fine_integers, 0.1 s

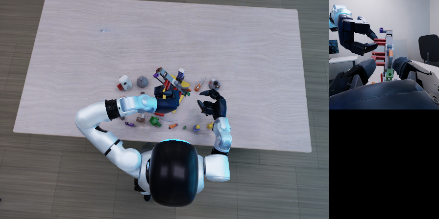R 267 -111 218, 32 91 27, 95 -31 -8, 26, tips -17 74 127, -16 107 126, -51 51 53. L 289 32 262, 94 -10 -32, -30 -64 -70, 19, tips 1 70 125, 3 95 131, 43 43 56. Camera 31 27 996, 23 1 -97, 3 -100 0
26703,-11126,21835,-12343,-7950,-15377,2579,-1686,7436,12666,-1632,10743,12554,-5127,5091,5341,28888,3177,26221,-20100,10243,-15193,1906,144,6984,12524,256,9537,13054,4274,4253,5635

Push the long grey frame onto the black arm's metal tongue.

27535,-9171,20686,-12812,-7309,-15039,2263,-1689,7424,12669,-1636,10754,12557,-5127,5091,5340,28920,3206,26241,-20103,10220,-15193,0,146,6980,12521,256,9538,13054,4274,4254,5634
